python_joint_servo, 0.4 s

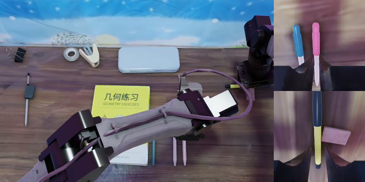R joints 1 124 92 -57 19 85, 408 -328 17, 2 -33 -94, -100 -9 1, 25. L joints -63 139 117 -58 -13 -63, 232 -131 17, 28 -6 -96, 1 -100 7, 8. Camera 38 -1 725, 42 2 -91, 6 -100 0
right.servo_j([0.010, 2.162, 1.601, -0.994, 0.335, 1.489])
right.gripper.move(0.025)
left.servo_j([-1.101, 2.423, 2.050, -1.011, -0.223, -1.094])
left.gripper.move(0.008)

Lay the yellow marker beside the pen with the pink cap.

right.servo_j([0.013, 2.145, 1.620, -1.006, 0.342, 1.491])
right.gripper.move(0.000)
left.servo_j([-1.100, 2.410, 2.087, -1.037, -0.222, -1.094])
left.gripper.move(0.020)
